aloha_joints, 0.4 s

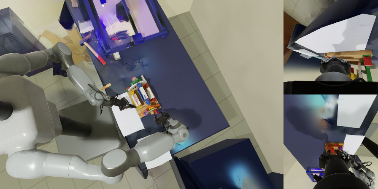R joints 29 63 -101 38 -120 -11 70, 622 -177 137, -7 50 -86, -99 -12 1, 33. L joints 26 -61 55 -90 117 0 36, 509 -66 29, 74 -44 -51, 43 89 -15, 0. Camera 461 -308 1344, 9 23 -97, 93 -36 0
[0.446, -1.068, 0.965, -1.569, 2.038, 0.008, 0.624, 0.00, 0.507, 1.101, -1.756, 0.656, -2.089, -0.200, 1.220, 0.37]

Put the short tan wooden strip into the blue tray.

[0.458, -0.973, 0.970, -1.734, 2.051, -0.006, 0.687, 0.22, 0.550, 1.073, -1.756, 0.660, -2.088, -0.200, 1.261, 0.38]
